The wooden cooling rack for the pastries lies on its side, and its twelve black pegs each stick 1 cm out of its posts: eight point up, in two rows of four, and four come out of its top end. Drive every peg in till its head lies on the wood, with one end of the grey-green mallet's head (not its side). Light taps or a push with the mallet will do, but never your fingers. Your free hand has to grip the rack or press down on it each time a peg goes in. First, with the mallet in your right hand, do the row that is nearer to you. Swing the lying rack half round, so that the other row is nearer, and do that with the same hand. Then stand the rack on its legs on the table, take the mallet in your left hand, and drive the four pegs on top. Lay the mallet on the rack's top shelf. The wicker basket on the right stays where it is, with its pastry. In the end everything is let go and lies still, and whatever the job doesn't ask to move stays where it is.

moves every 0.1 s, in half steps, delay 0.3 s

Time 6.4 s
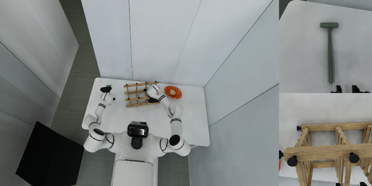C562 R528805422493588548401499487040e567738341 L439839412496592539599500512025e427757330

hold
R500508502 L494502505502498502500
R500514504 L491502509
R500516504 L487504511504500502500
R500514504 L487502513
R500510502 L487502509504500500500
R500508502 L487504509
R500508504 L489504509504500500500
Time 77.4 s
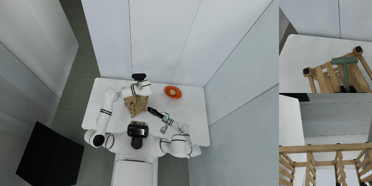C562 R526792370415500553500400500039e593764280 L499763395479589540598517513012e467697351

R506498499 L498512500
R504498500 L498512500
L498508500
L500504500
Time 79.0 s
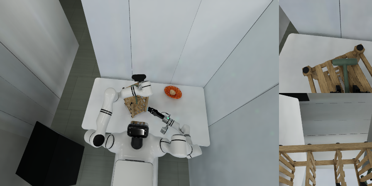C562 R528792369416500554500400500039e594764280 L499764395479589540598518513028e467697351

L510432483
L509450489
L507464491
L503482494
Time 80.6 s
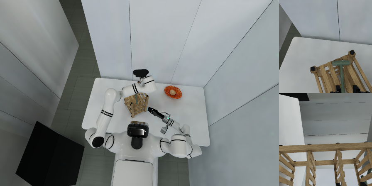C562 R528792369416500554500400500039e594764280 L502745391479589540598517513028e471686346

hold
hold
hold
hold
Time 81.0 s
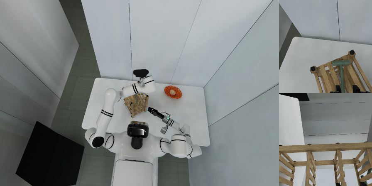C562 R528792369416500554500400500039e594764280 L502745391479589540598517513028e471686346

done
